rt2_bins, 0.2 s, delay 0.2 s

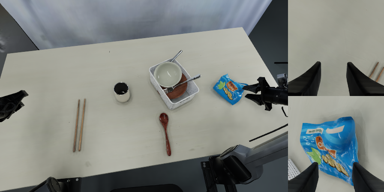R 283 -511 68, 62 39 -69, -54 -42 -73, 40. L 288 410 184, 48 10 -87, 49 -86 17, 30. Camera -8 -2 718, 46 -6 -89, -14 -99 0

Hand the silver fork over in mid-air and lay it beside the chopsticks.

0 136 150 137 125 160 123 148 128 128 128 128 128 128 178
